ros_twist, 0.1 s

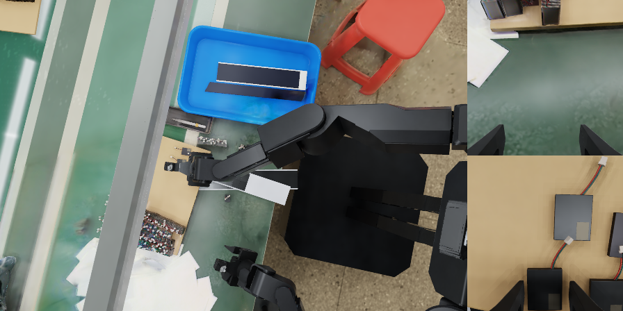R 609 -1 31, 26 4 -96, 12 -99 0, 30. L 460 231 107, 65 -9 -76, -15 -99 -1, 50. Camera 481 -10 1133, 2 -5 -100, -98 -21 0

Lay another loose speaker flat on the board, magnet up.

right_twist: {linear: {x: -0.031, y: -0.036, z: 0.143}, angular: {x: 0.04, y: -0.09, z: -0.02}}
right_gripper: {position: 0.045}
left_twist: {linear: {x: 0.000, y: -0.113, z: -0.007}, angular: {x: 0.11, y: -0.56, z: 0.51}}
left_gripper: {position: 0.060}
